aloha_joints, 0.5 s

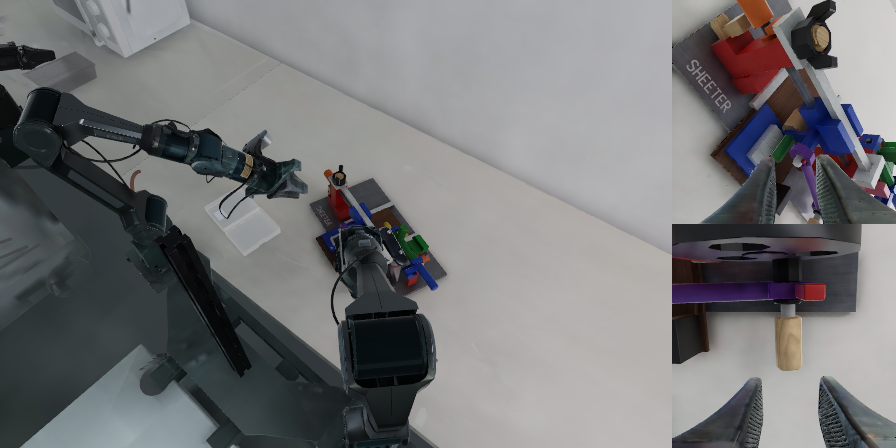R joints 46 87 -45 0 41 69, 197 -100 96, 17 12 -98, -35 -92 -18, 31. L joints -34 67 -31 15 12 -89, 255 119 171, 61 -41 -68, 37 -62 70, 23. Camera -153 -356 907, 44 39 -81, 67 -75 0
[-0.592, 1.176, -0.535, 0.261, 0.202, -1.548, 0.24, 0.807, 1.525, -0.787, 0.006, 0.720, 1.203, 0.31]

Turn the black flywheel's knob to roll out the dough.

[-0.582, 1.179, -0.537, 0.244, 0.178, -1.532, 0.25, 0.807, 1.525, -0.786, 0.006, 0.720, 1.203, 0.32]
